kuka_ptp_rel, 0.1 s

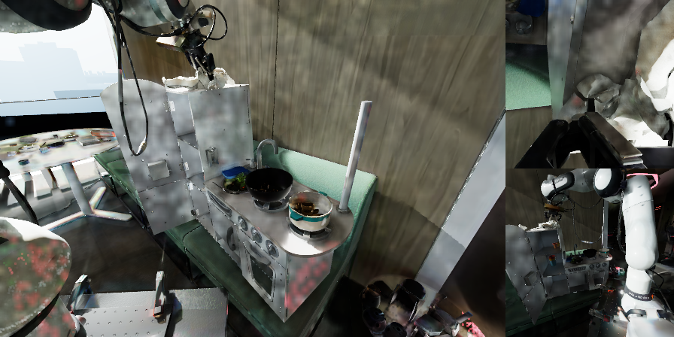R joints -12 13 1 -78 -7 121 33, 731 -162 439, 47 -20 -86, 64 75 17, 56. Camera -157 -331 460, 90 -2 -44, -2 -100 0

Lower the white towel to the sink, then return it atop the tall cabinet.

PTP_REL {A1 0.03, A2 -0.04, A3 0.01, A4 -0.05, A5 -0.03, A6 0.02, A7 0.04}
GRIP(16.2)
